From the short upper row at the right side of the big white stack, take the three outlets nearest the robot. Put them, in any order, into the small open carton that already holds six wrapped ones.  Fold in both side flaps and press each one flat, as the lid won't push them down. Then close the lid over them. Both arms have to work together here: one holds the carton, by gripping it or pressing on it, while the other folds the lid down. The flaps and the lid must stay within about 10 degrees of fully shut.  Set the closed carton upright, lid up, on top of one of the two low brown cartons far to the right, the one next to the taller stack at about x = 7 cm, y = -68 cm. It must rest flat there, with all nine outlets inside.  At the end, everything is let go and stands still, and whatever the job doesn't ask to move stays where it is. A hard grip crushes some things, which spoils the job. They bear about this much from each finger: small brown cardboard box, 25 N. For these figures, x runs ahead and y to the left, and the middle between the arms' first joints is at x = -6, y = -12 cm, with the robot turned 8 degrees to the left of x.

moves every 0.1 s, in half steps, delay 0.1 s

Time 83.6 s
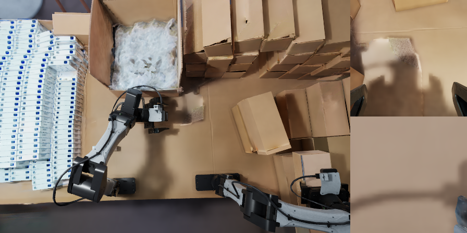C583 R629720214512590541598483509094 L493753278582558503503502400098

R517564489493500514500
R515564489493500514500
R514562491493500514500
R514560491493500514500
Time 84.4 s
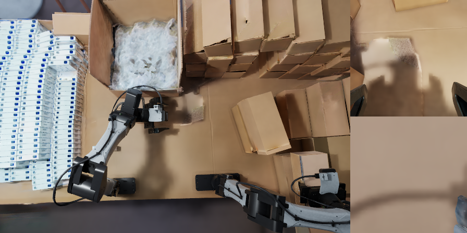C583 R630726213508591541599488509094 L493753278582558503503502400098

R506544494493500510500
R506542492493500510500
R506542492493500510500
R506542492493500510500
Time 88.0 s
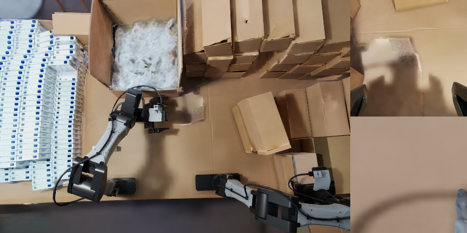C583 R630741212496593537600500510094 L493753278582558503503502400098

hold
hold
R500502500500500500514
hold
hold
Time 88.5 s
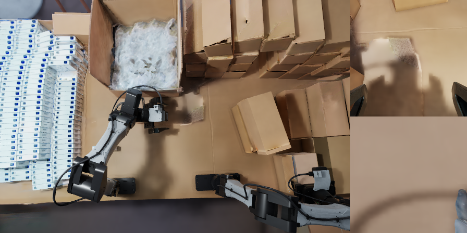C583 R630741212496593537600500510097 L493753278582558503503502400098

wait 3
R496502500
R492502498
R492502498
R492502498
R494484498500500494500
R494466498501500486500
R496448498501500478500
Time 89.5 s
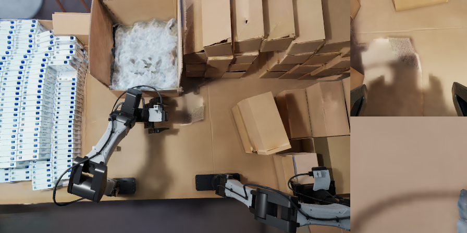C583 R630740212497593537600499510097 L493753278582558503503502400098

R496438500503500474500
R477426511503498478500
R457418518503498486500
R461438516504498492500
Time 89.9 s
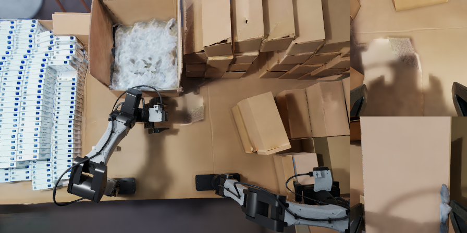C583 R628730213509592537599486509097 L493753278582558503503502400098

R470460509
R482482507
R490492504
R492492504
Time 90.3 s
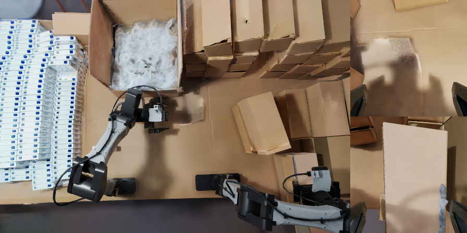C583 R625726214511592538598485509097 L493753278582558503503502400098

R494492504
R498492502
R500496502
hold
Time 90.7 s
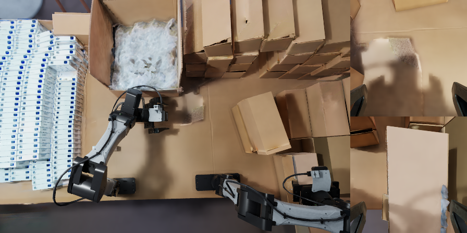C583 R625725214510592539598485509097 L493753278582558503503502400098

hold
hold
hold
hold
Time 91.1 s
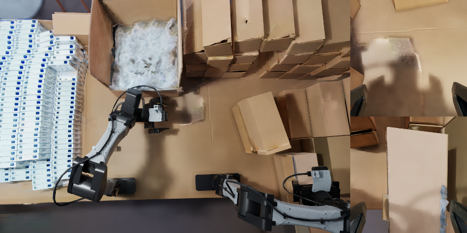C583 R625725215510592539598485509097 L493753278582558503503502400098

hold
hold
hold
hold
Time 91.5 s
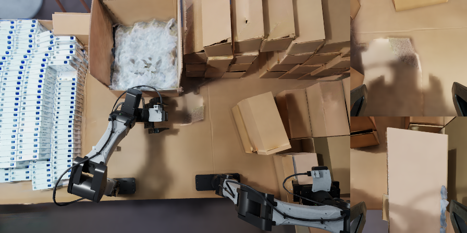C583 R625725215510592539598485510097 L493753278582558503503502400098

hold
hold
hold
hold
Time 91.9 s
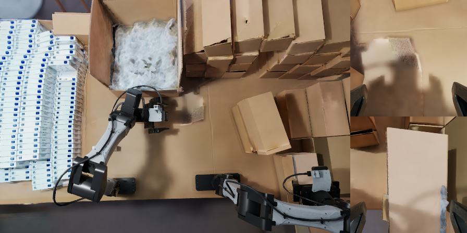C583 R625725215510592539598485510097 L493753278582558503503502400098

done
